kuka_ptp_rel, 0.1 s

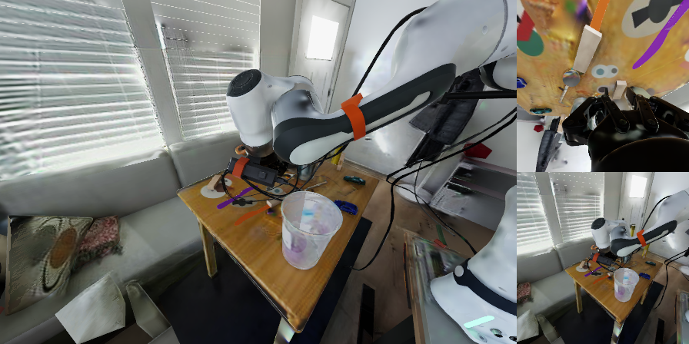R joints 3 18 18 -99 -38 106 119, 624 80 56, 8 -49 -87, 99 11 3, 42. Camera 392 505 371, 47 -70 -54, -83 -56 1

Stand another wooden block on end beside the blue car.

PTP_REL {A1 0.38, A2 0.42, A3 -0.18, A4 0.08, A5 -1.23, A6 -0.02, A7 -0.36}
GRIP(41.2)
